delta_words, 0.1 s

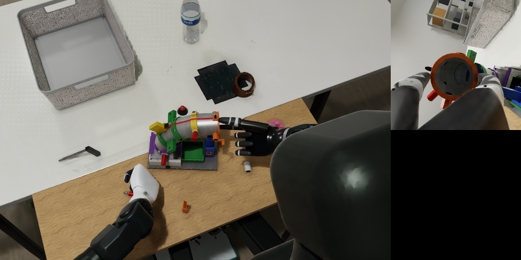R 65 932 523, -94 -2 35, 8 96 28, 61, tips -19 32 218, -12 106 212, -21 60 145, -42 70 137, -64 81 133. L -159 1101 390, -24 97 5, 34 4 94, 12, tips 25 101 183, 18 136 181, 26 99 132, 45 106 120, 66 117 112. Camera 1107, 0 88 48, 100 0 0

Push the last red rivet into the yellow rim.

R tipaway 0 close 45t500500500i500500500 L right 5 up 60 away 10 tipnear 1 ccw 1 tipright 2 close 12t500500500i500500500
